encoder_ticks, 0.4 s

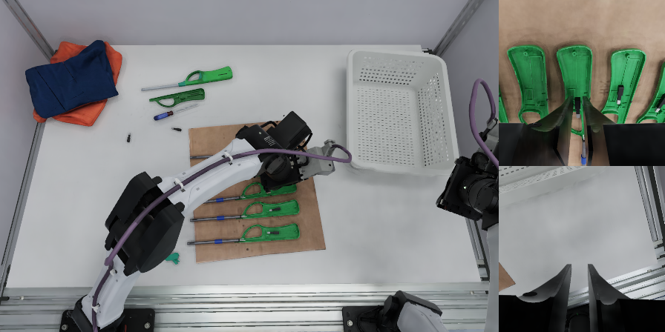R joints -22 65 62 -57 1 0, 226 -400 185, 45 -20 -87, -40 -92 1, 20. L joints -49 130 107 -48 12 32, 314 -67 44, 4 -39 -92, -99 -13 1, 6. Camera 10 10 870, 39 -2 -92, -1 -100 1
1794,2784,2752,1394,2055,2051,20,1493,3527,3269,1499,2188,2413,6

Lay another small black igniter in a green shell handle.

1794,2784,2752,1394,2055,2051,18,1496,3526,3237,1545,2205,2424,0
